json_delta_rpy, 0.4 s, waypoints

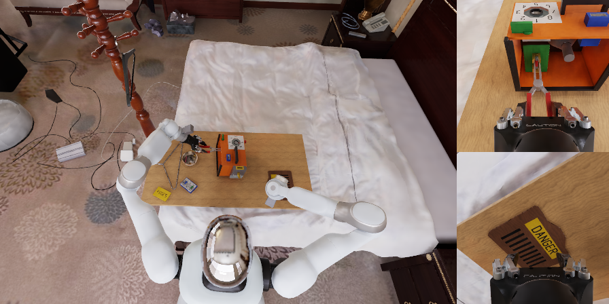R 475 -259 207, 45 -22 -86, 44 90 0, 69. L 674 172 220, 16 -58 -80, -99 -14 -9, 44. Camera -92 1 1411, 54 3 -84, 8 -100 2

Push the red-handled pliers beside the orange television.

{"right": {"rotation": {"roll": 0.0, "pitch": 0.0, "yaw": 0.1}}, "left": {"position": {"x": -8.7, "y": 64.4, "z": 6.3}, "rotation": {"roll": -0.1, "pitch": 0.0, "yaw": 0.4}, "grip": 0.42}}
